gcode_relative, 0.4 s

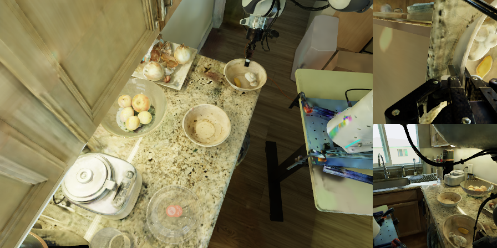R 381 -360 38, 10 61 -79, 14 78 62, 10. Camera 622 471 961, 3 -45 -89, -100 -8 0

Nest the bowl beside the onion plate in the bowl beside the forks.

G91 G1 X-0.4 Y-0.2 Z0.3 A0.0 B0.0 C0.0 S11.0
